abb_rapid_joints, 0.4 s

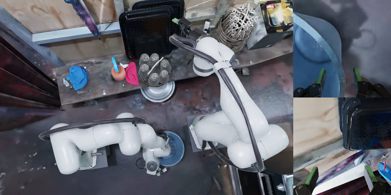R joints 14 -34 2 -148 97 159 3, 506 -236 936, 74 57 -35, -43 1 -90, 85. L joints -81 77 -21 -102 98 157 -28, -179 -51 198, 5 -9 -100, -45 89 -10, 55. Camera 1 -20 1999, 16 -3 -99, -16 -99 0
T_ROB_R: MoveAbsJ [14.3,-33.9,2.4,-148.0,97.1,159.3,3.4], vmax, fine, tool0;
T_ROB_R: g_MoveTo 85.4;
T_ROB_L: MoveAbsJ [-80.7,76.6,-21.3,-102.2,98.2,156.6,-27.8], vmax, fine, tool0;
T_ROB_L: g_MoveTo 55.1;

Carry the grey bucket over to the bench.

T_ROB_R: g_MoveTo 85.6;
T_ROB_L: MoveAbsJ [-80.8,76.8,-21.1,-101.8,98.3,156.8,-27.8], vmax, fine, tool0;
T_ROB_L: g_MoveTo 15.9;
